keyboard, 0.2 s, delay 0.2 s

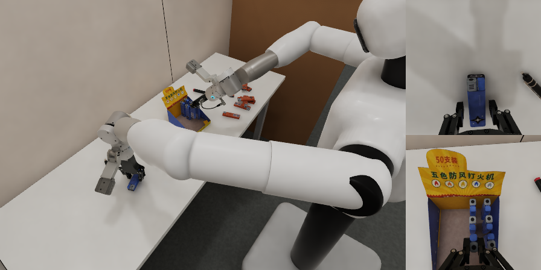R -48 640 764, -52 74 43, 64 0 77, 12. L -258 722 450, 0 100 0, -97 0 23, 39. Camera 750, -1 74 67, 100 1 0

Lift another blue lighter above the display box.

R> f5 x12 L> x39
